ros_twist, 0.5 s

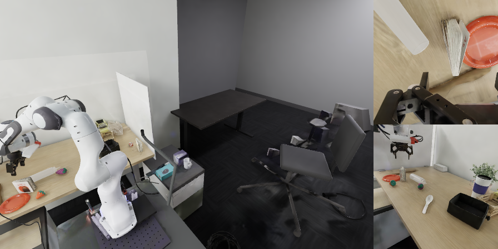R 543 391 177, 9 23 -97, -90 43 2, 88. Camera -762 91 958, 68 -56 -48, -64 -77 0

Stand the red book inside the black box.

twist: {linear: {x: 0.003, y: 0.003, z: -0.003}, angular: {x: 0.00, y: 0.00, z: 0.02}}
gripper: {position: 0.088}
